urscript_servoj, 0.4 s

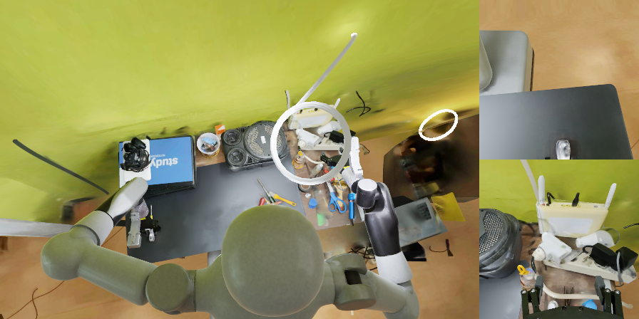R joints -18 44 15 -119 51 46 -4, 458 -332 212, 81 14 -57, 16 -99 -2, 69. L joints -85 67 128 -84 40 -64 -37, 214 420 46, -44 -2 -90, -6 100 0, 28. Camera 33 40 1360, 34 0 -94, -6 -100 -2
servoj([-0.3166, 0.7735, 0.2563, -2.0780, 0.8842, 0.8040, -0.0775]) # right
rq_move(0) # right
servoj([-1.4804, 1.1682, 2.2361, -1.4692, 0.6942, -1.1201, -0.6421]) # left
rq_move(151) # left

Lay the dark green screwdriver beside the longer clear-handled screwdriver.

servoj([-1.6007, 1.1554, 2.2821, -1.5999, 0.4476, -1.0066, -0.8578]) # left
rq_move(149) # left
